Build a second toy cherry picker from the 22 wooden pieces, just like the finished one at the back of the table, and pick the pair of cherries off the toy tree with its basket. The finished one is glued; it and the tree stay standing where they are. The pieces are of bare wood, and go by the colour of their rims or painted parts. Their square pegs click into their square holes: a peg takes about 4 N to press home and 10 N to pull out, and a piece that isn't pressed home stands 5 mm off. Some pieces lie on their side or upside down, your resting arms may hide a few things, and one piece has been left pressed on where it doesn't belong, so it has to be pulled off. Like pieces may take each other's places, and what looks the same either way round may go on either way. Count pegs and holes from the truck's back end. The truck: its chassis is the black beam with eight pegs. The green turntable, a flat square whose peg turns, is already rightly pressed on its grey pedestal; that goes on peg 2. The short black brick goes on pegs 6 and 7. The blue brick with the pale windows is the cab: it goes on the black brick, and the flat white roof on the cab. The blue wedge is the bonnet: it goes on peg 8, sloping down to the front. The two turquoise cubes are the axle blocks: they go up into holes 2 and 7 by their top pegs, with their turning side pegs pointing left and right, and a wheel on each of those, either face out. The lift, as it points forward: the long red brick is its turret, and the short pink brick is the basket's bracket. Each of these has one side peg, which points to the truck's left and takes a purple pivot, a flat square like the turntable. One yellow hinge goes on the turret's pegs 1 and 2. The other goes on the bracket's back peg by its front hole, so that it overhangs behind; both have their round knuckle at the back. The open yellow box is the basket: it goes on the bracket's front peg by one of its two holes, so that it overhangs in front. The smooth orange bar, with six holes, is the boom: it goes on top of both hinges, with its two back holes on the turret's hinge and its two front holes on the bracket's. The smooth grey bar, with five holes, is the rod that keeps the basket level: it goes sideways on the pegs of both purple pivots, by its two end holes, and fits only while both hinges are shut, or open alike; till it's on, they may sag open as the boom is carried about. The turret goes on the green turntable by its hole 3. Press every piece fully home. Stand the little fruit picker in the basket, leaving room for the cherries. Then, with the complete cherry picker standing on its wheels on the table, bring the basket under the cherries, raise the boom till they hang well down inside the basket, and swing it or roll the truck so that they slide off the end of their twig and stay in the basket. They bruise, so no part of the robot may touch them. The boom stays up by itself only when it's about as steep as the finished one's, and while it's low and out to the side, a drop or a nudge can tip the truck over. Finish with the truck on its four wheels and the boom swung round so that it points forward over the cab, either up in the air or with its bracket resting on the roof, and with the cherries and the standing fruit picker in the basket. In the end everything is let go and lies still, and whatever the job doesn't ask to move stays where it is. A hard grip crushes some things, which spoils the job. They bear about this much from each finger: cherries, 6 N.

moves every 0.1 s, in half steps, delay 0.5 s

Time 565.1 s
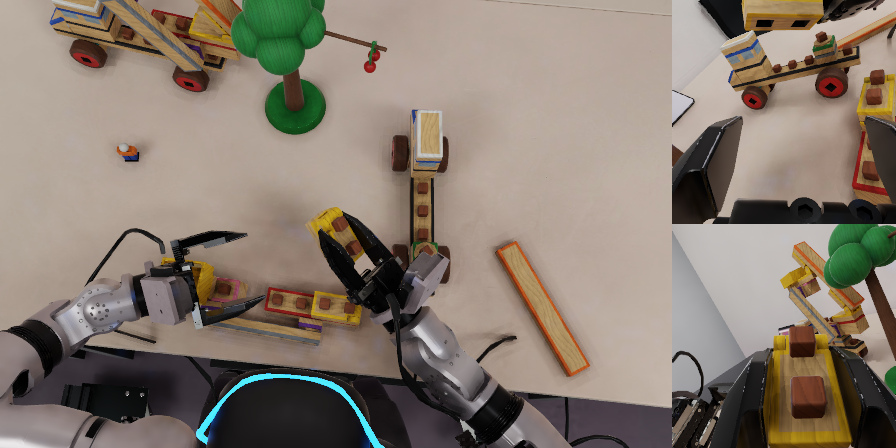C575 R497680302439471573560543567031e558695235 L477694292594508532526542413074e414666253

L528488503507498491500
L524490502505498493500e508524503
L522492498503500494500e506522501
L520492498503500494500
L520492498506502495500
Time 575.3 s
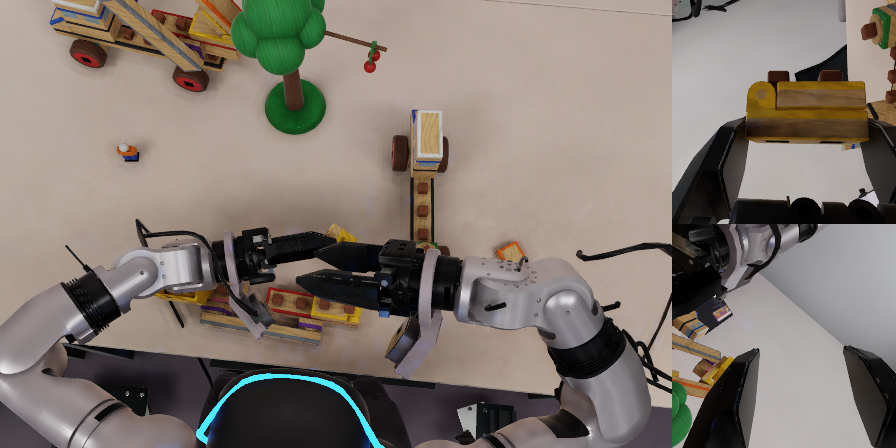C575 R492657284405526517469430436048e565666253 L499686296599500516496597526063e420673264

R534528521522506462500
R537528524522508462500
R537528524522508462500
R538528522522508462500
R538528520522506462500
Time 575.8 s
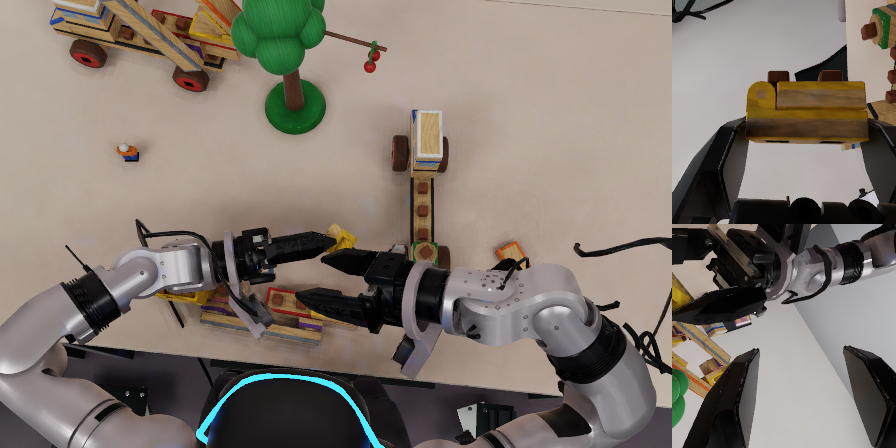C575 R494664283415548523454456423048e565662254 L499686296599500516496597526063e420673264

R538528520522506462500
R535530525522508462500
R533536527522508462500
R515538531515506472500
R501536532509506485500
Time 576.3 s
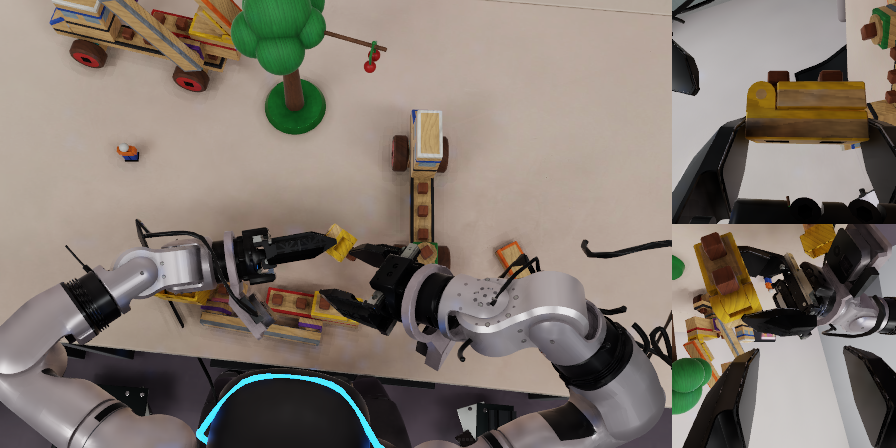C575 R501671286433565535444486418048e565658254 L499686296599500516495597526063e420673264

R491530531504506496500
R493522529504506498500
R496520524
R498516522e498502504
R498512520e500500502
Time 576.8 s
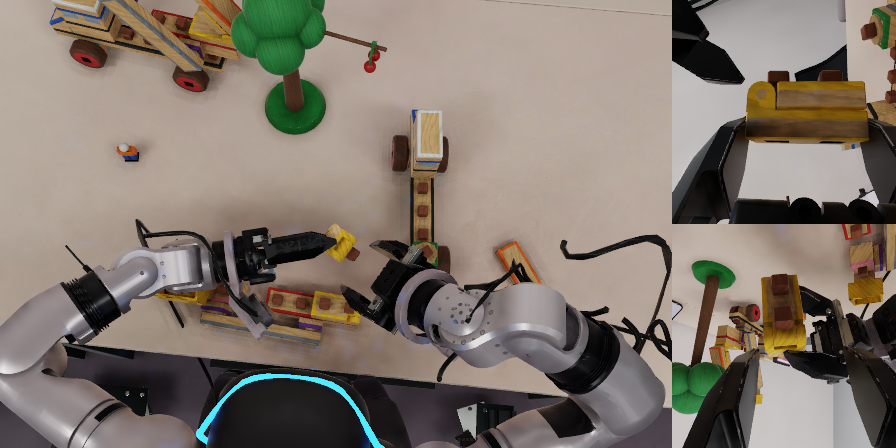C575 R505679290450574545443511419048e564657256 L499686296599500516495597526063e420673264

R498510518
R496510517
R496510517502504500500
R499506514
R501502512
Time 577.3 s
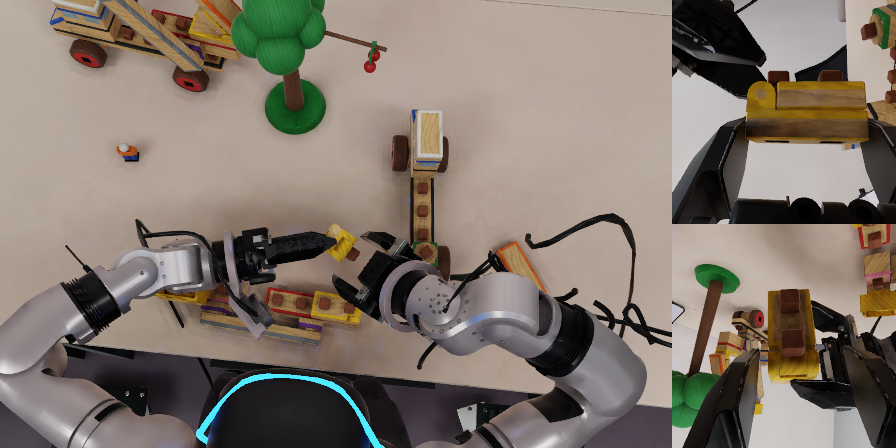C575 R504683294452574547442514420048e562660259 L499686296599500516495597526063e420673264

R503496512
R503496510
R503496510
R503496510
R503496510
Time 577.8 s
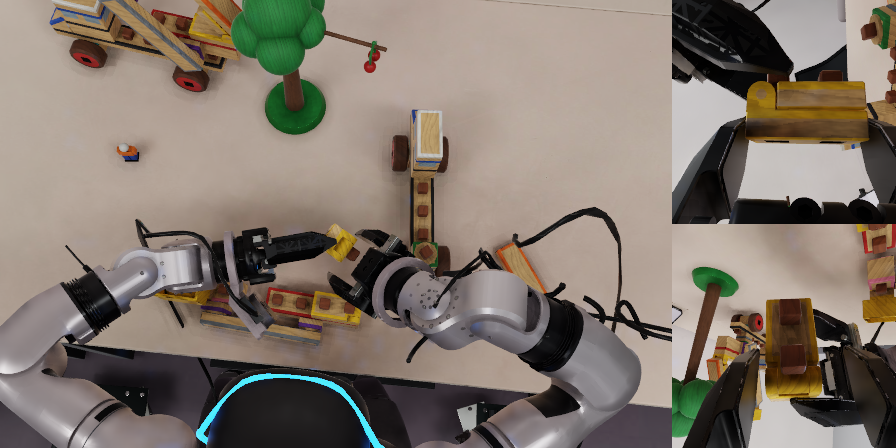C575 R502685295452574547443515419048e561661260 L499686296599500516495597526063e420673264

R501496506
hold
hold
hold
hold
R498510504500500502500
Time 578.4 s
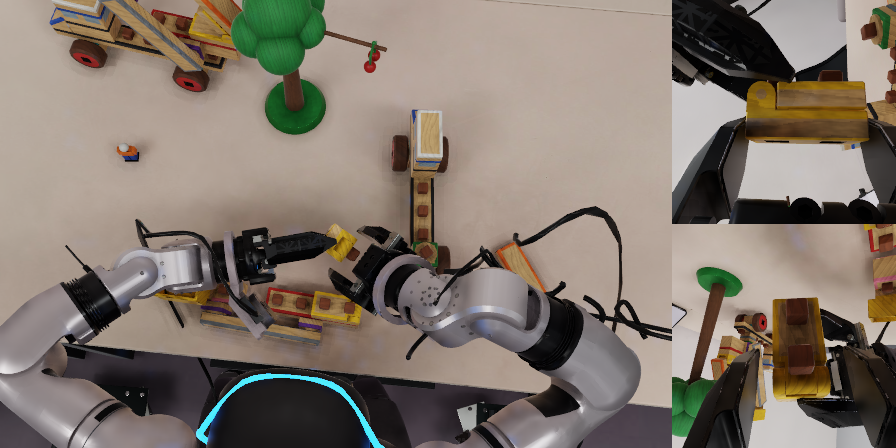C575 R503685296453574548441515420048e561661260 L499686296599500516495597526063e420673264

R497520508502500504500
R493524515
R491516515506498501500
R491512513
R495512509
R495514509
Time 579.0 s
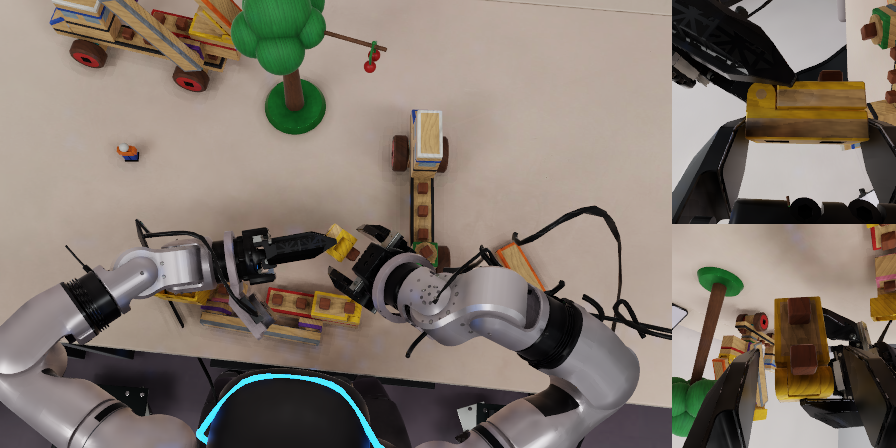C575 R503687297452573548440513421048e561662261 L499686296599500516495597526063e420673264

R495516507
R497514506
R499512506
R498510504
R498506502500500500460
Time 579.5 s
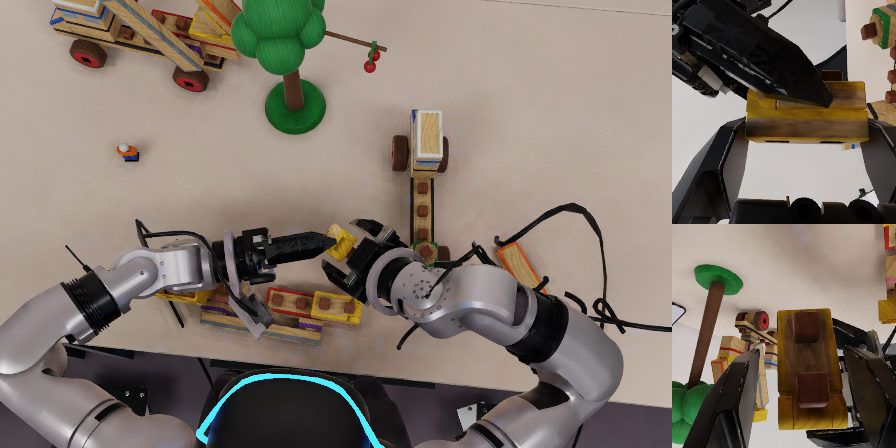C575 R500690299451571550441515421048e560667262 L499686296599500516495597526063e420673264

R500504500500500500460
R502504500500502500464
R504502502500502500468e506492495
R504502502500502500469
R504502502500502500469
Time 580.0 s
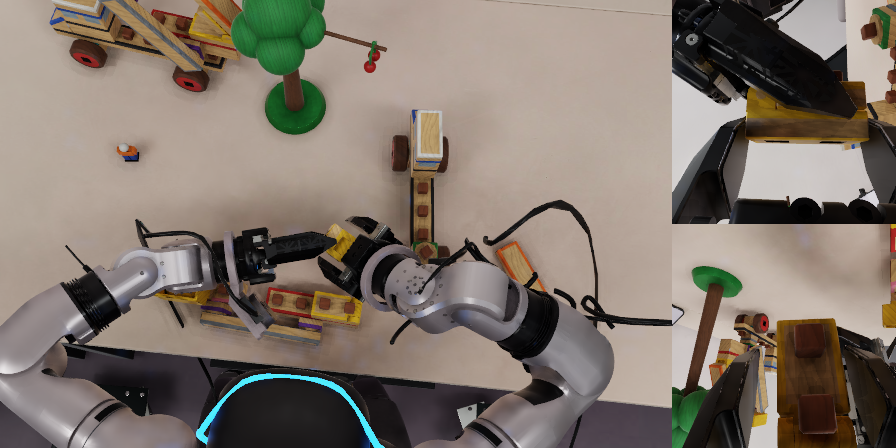C575 R499691300451572550441515420036e559668263 L499686296599500516496597526063e420673264

hold
R504500502
hold
hold
hold
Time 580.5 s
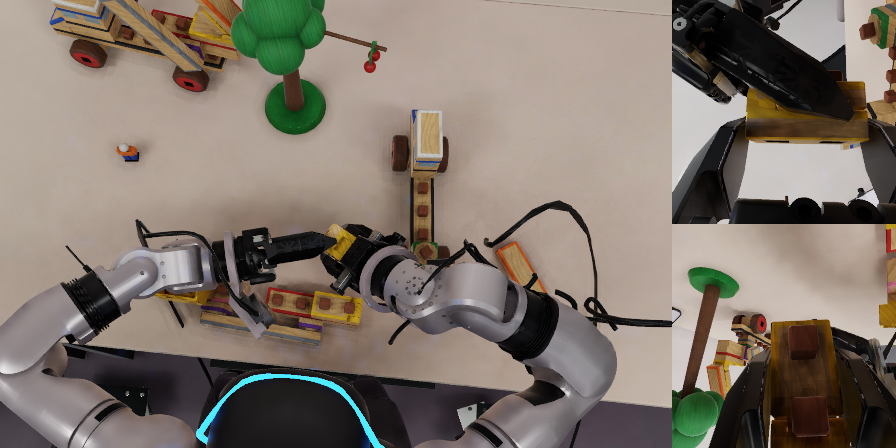C575 R499692300450572549441514420032e559668263 L499686296599501516495597525063e420673264

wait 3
L500498500502500500518
L500498500502500500518
L500498500500500500515
hold
R496500498
hold
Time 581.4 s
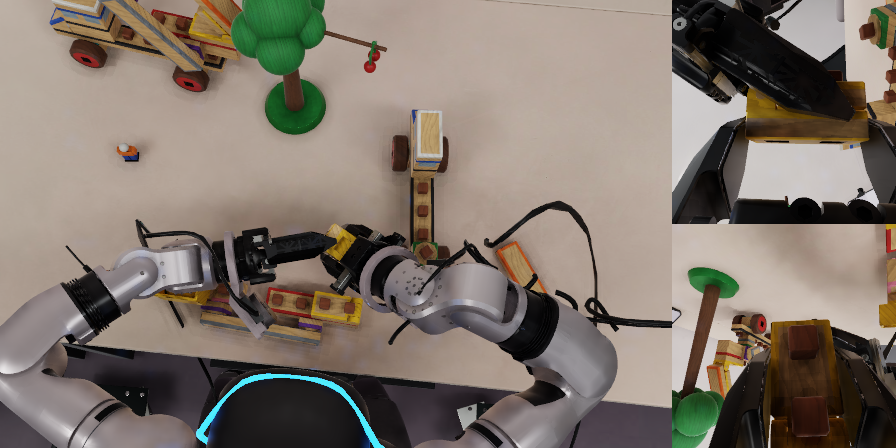C575 R499692300450571549441514420032e559668263 L499686296599501516495597525064e420673264

hold
L491498507
L483496512
L464492526
L451488533
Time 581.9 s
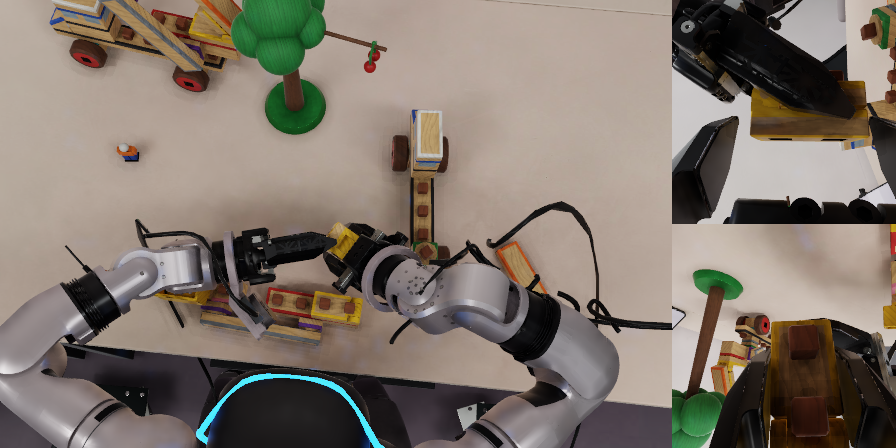C575 R500692300451572550440514421031e559667262 L499686296599500516495597526079e420673264

R492472499489508507490 L424468524
R485444495479518514490 L406452509
R481436488470522519490 L403460500500498498500
R484450485468522517490 L413476495
R487456487470520517490 L415494496
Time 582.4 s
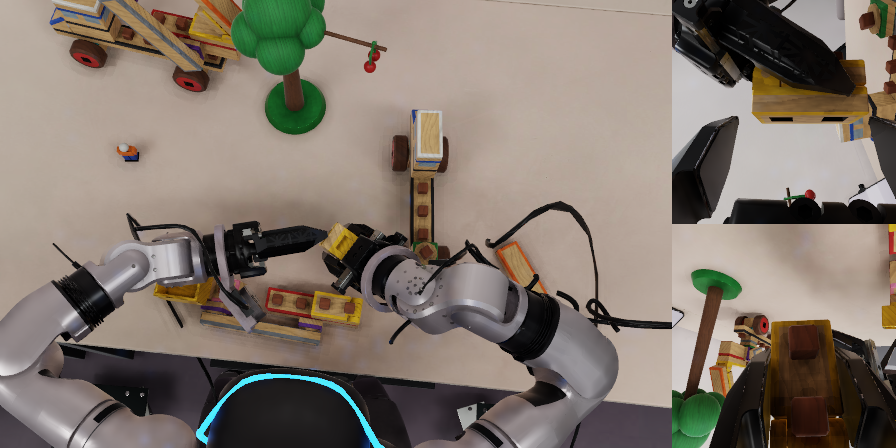C575 R500692300451572550441514421031e559666263 L494684300599501516495596526079e419670263

R487456489471520515490 L413506499
R487454491472520517490 L413514499
R485454491472520517490 L411518499496498500500
R485450491470524519490 L440514500
R481446490466526522490 L468510501
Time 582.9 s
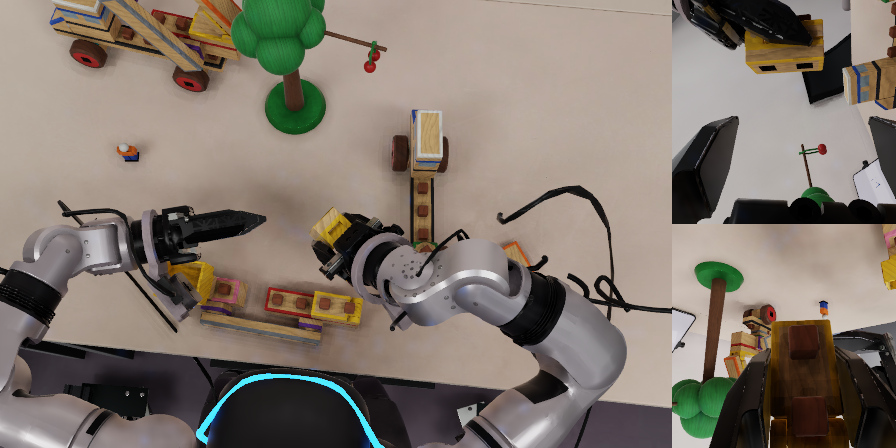C575 R497680300451574547429499429031e557657265 L475677300599499517496596526079e416663258

R479460488462528524490 L488508501
R479476490462528524490 L492506501
R479490490462530524490 L494506501
R477492490464530524490 L496506500
R477496488464528524490 L498504500
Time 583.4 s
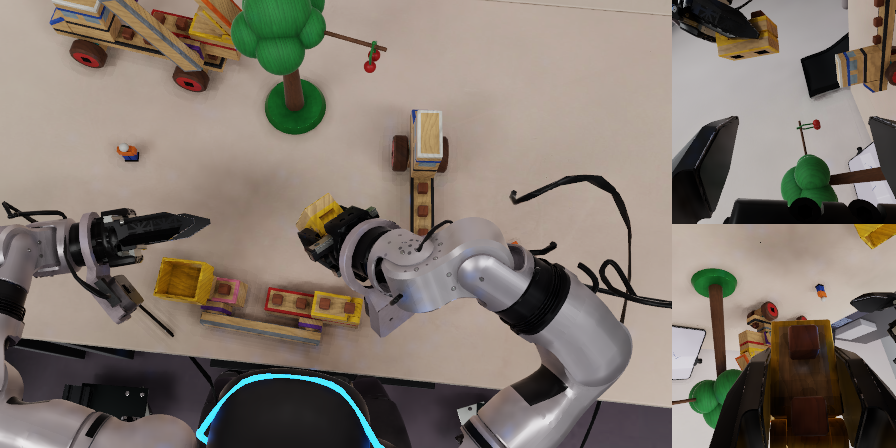C575 R494669299451576542420479444031e555649265 L462679300599498516498597526079e415662256

R475496488466526522490
R477496488466528522490
R477496488466528522490
R477496488466528524490
R477496490466528524490
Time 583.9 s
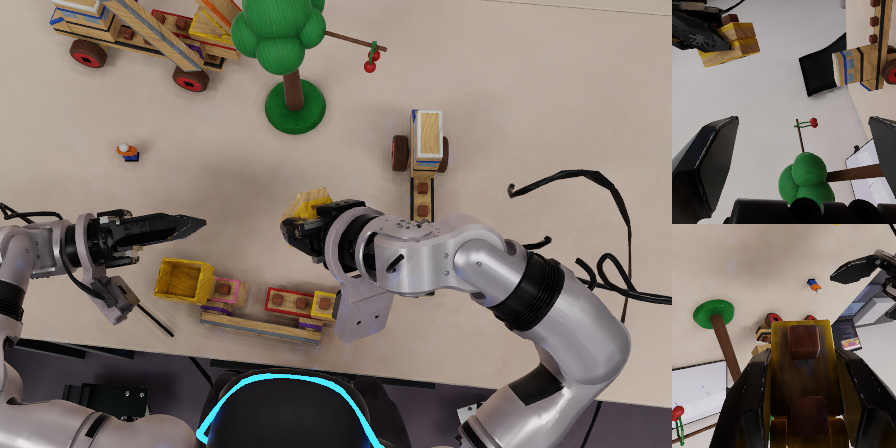C575 R490666297447578534416455471031e553646266 L461679300599499517497597525079e415662256

R475496490466528524490
R475496490466528524490
R475496490466528524490
R477494490466530524490
R477494490466530524490
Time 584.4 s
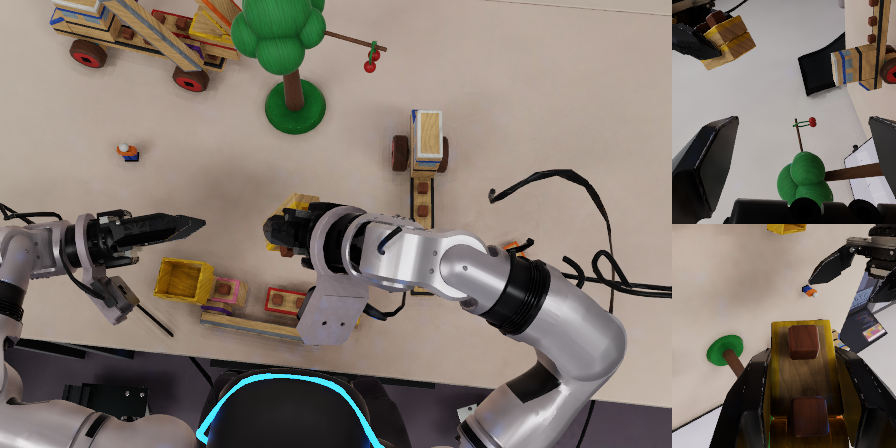C575 R485666295442577527421439501031e552646267 L461679300599499517497597525079e415662256

R477492492468528523490
R475490492468528523490
R475490492468528523490
R477492492468530523490e485510514
R477492492470530523490e485512516
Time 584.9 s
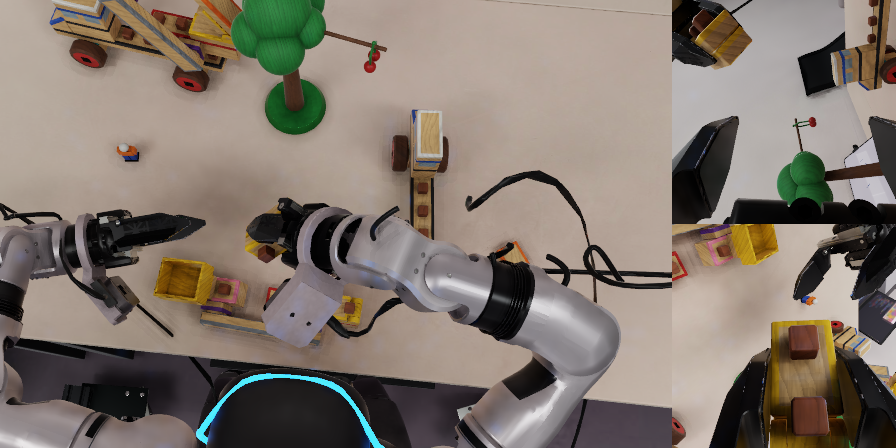C575 R480667293436573522435433534031e551646268 L461679300599499517497597525079e415662256

R479492494470530523490
R481492496468530523490
R481510496468530523490
R479524494468530523490
R483548494472526521490
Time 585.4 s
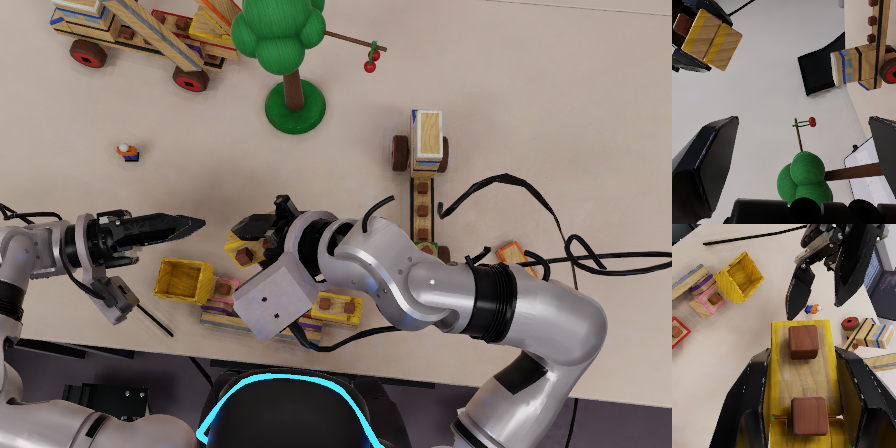C575 R475667291429568519455436562031e548648270 L461679300599499517497597525079e415662256

R485562495476524519490
R488564497482520516490
R485562495483518514490
R486566497483520514490
R486570497481520514490
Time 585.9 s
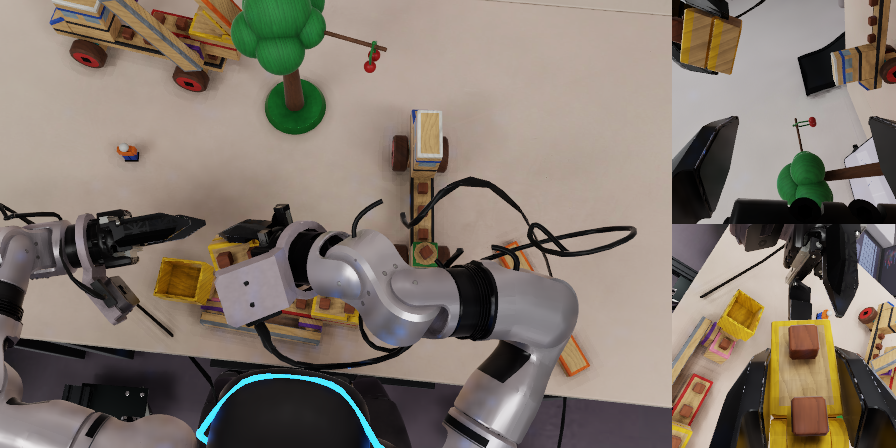C575 R470671289423561520481449584031e544655274 L461679300599499517497597525079e415662256

R488574497483518514490
R486574497483518514490
R483568496485516516490
R486540501493512511490
R492534505497508508490
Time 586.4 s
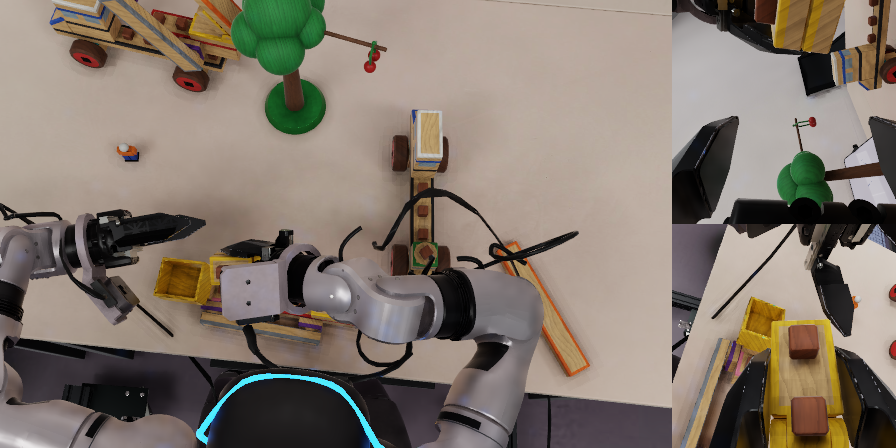C575 R467687289420556522500463593031e542671274 L461679300599499517497597525079e415662256

R492532503499506506490
R492536501497506506490
R492528499499504506490
R492520499499504506490
R494516499
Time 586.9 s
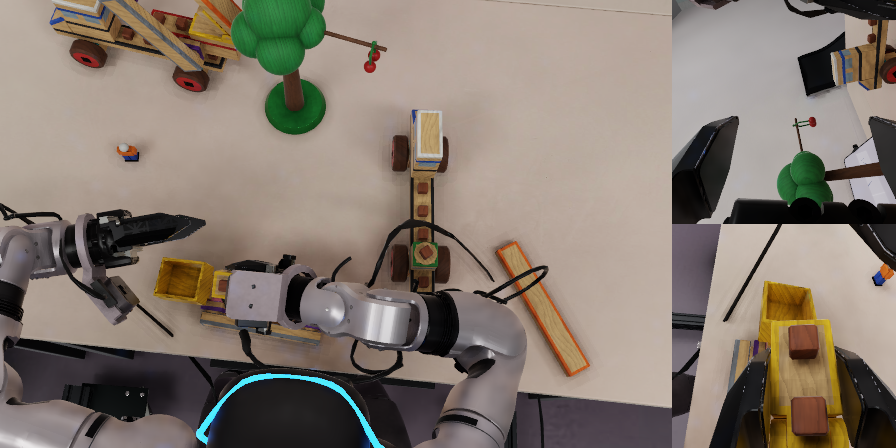C575 R465701287419554524512476596031e542684270 L461679300598499517497597525079e415662256

R494512501
R496512498500502504490
R496512498
R494512497498502504490
R494504499
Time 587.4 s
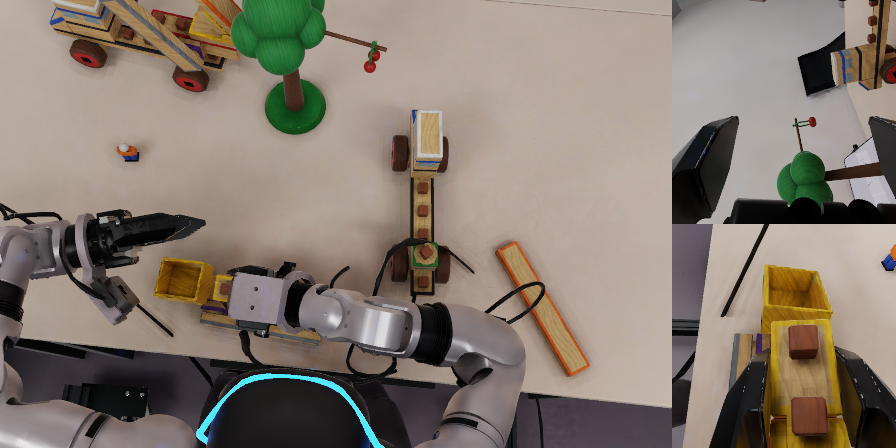C575 R464709287419553525517480597031e542688267 L461679300598499517497597525079e415662256

R496500498
R496496498
R496496496
R496494496
R496494496
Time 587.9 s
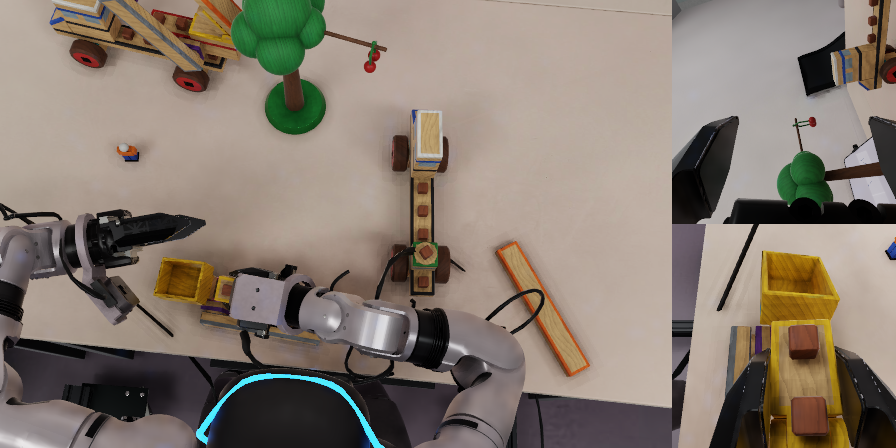C575 R464712288419553526519481596031e542690265 L461679300598499517497597525079e415662256

R496494496
R496496498
R498496498
hold
hold
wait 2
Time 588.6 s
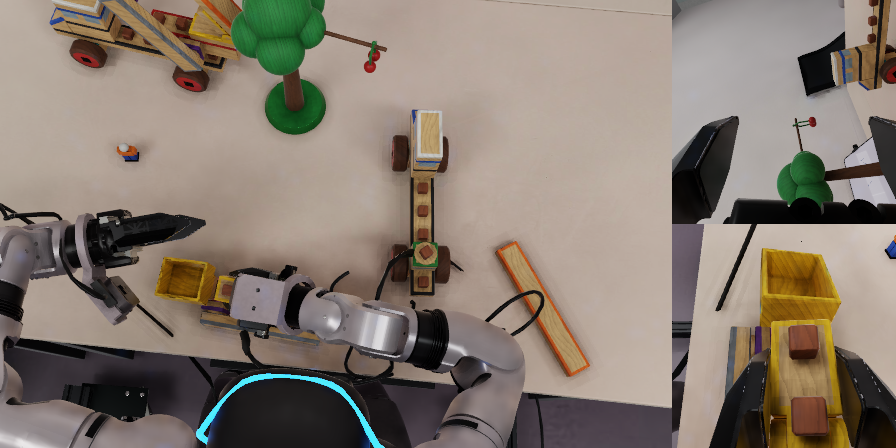C575 R464712288419552526519481596031e542690265 L461679300598499517497597525079e415662256

R498506500
R496512500
R494518501498500498490
R494518501
R494518499
R498520500
R498520500
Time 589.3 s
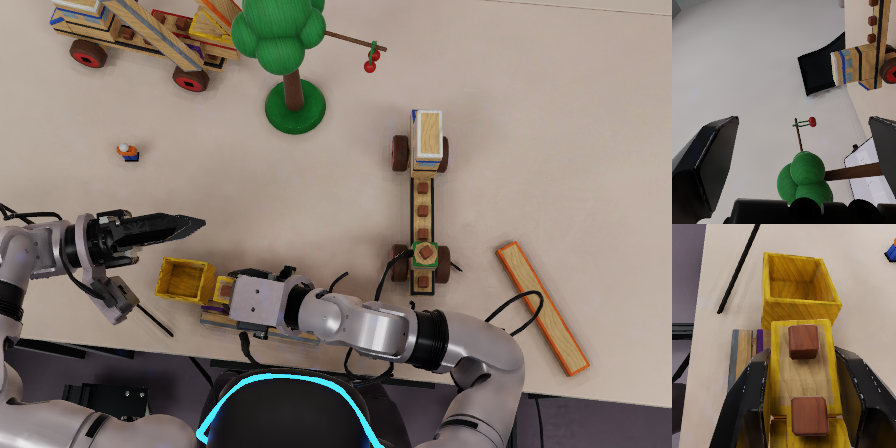C575 R463712287418551526519481596031e542691265 L461679300598499517497597525079e415662256

R500514500
R500510500
R502508500
R502508500
R504508500
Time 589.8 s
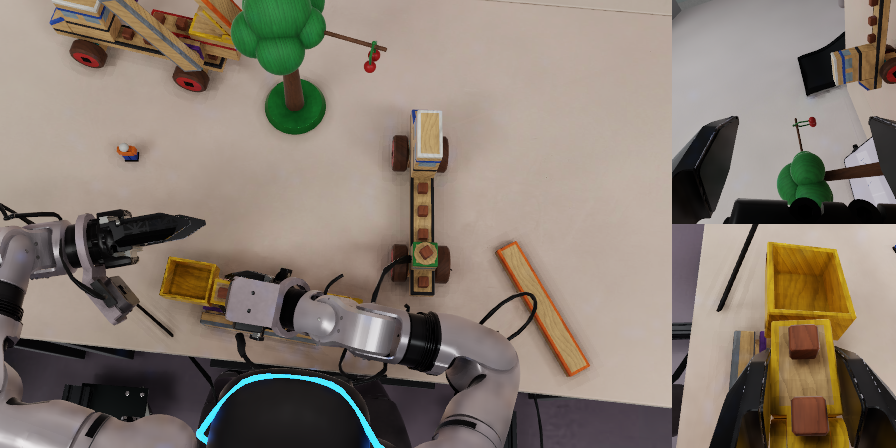C575 R462716287419552526519482596031e541692264 L461679300598499517497597525079e415662256

R502508500
R500508500
R498508502
R496508502
R496508502
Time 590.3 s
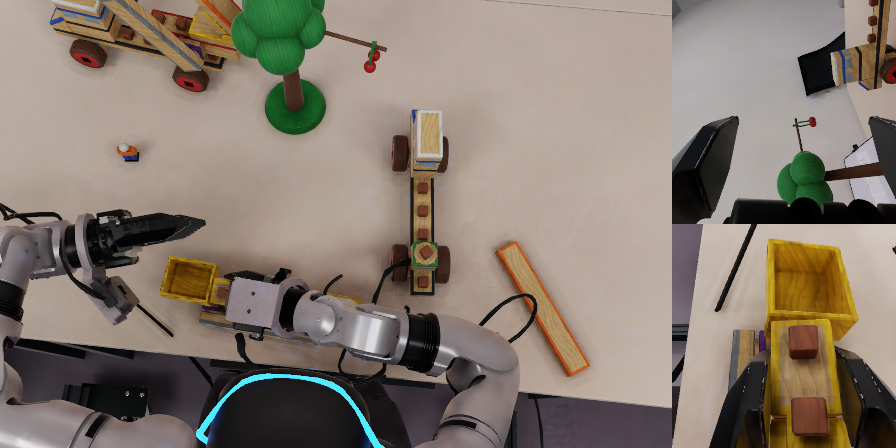C575 R462716288418551526519481596031e541692264 L461679300598499517497597525079e415662256

R496508502
R500508504
R505508506
R507508509
R507506511
R507506511
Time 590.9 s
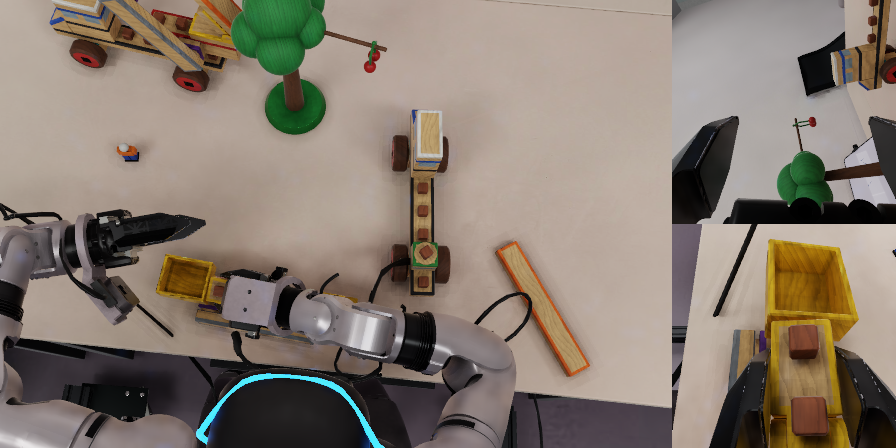C575 R460716288418550526520481596031e540692265 L461679300598499517497597525079e415662256

R509508509
R509508509488502497490
R509510511476502500490
R509512511466502501490
R509512511464502504490
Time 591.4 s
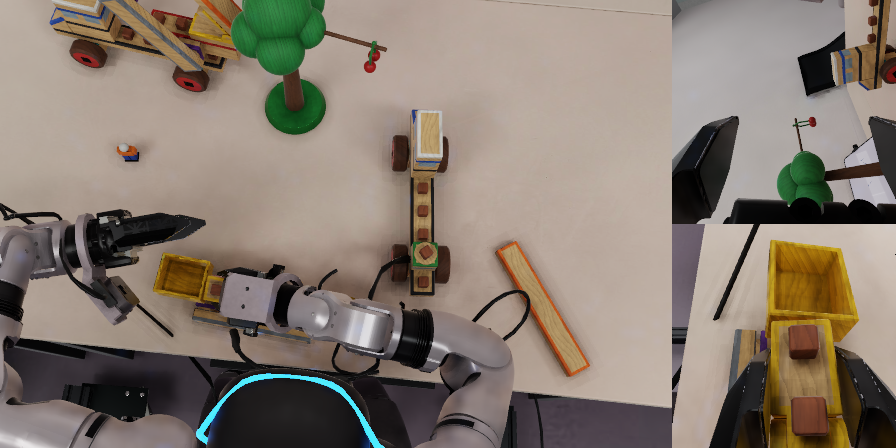C575 R460716288417550524518483597031e540692265 L461679300598499517497597525079e415662256

R509512505476502500490
R506506501488502499490
R506504499
R506504499
R504504500
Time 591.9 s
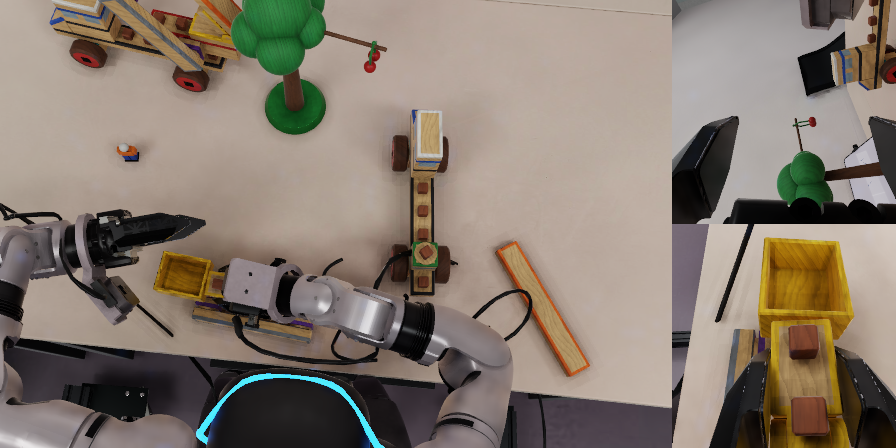C575 R460717290416552516517497598031e539692266 L461679300598499517497597525079e415662256

R504504500
R504504500
R506504501
R504504502
R504504502
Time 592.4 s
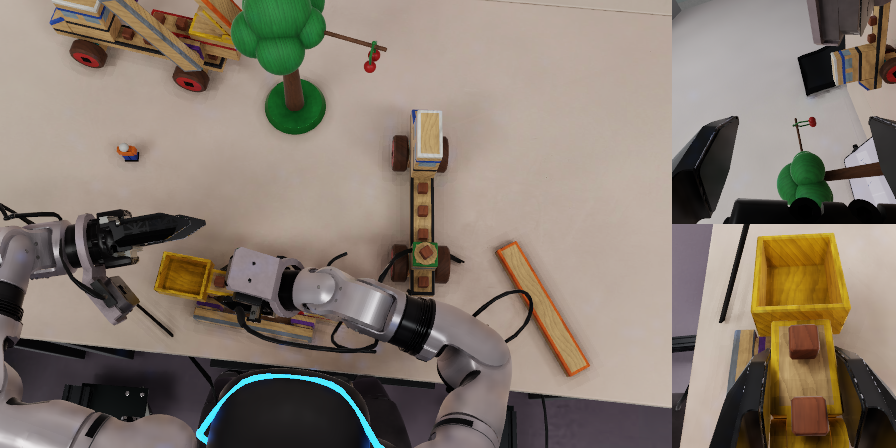C575 R460717290416552515518501598031e539691266 L461679300598499517497597525079e415662256

R504502502
R504502502
R504502502
hold
hold
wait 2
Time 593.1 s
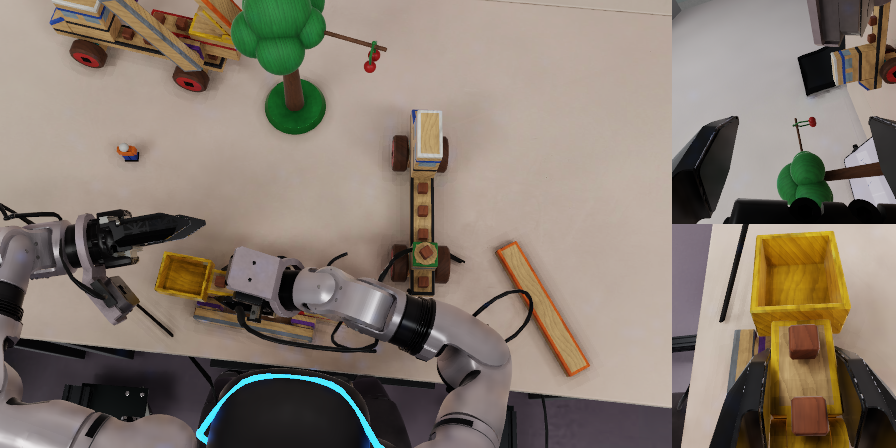C575 R461717290416552514518502598031e539691266 L461679300598499517497597525079e415662256

hold
R500504500
R502508500500502498490
R504512498
R504514498498502496490
R506516497
R504518496497500494490
R505522493497500492490
R505524493497502492490
R505524493495502492490
R505522493495502492490
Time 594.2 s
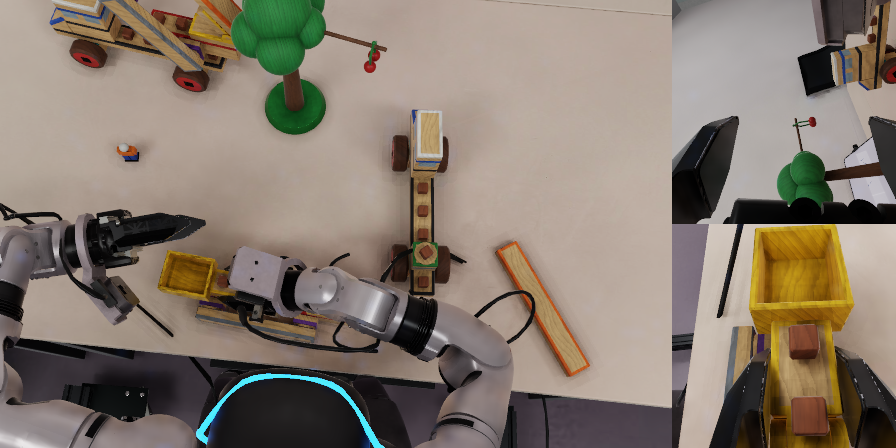C575 R461718290416553515519502598031e539691266 L461679300598499517497597525079e415662256

R507522493495500492490
R507522493495502494490
R507522493495502494490
R507522493495502494490
R507522493495500492490
R507522493495502492490
R507526493495502492490
R509528493495502492490
R509530493493502493490
R511532493493502493490
R511536493493502493490
R500500500500500500490
hold
R502500498
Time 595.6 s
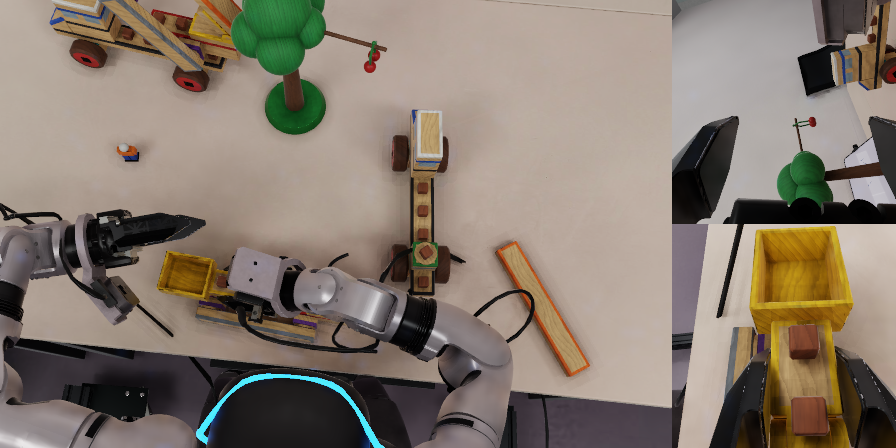C575 R461718290416553515519502598031e539691266 L461679300598499517497597525079e415662256

R502500498
hold
hold
hold
hold
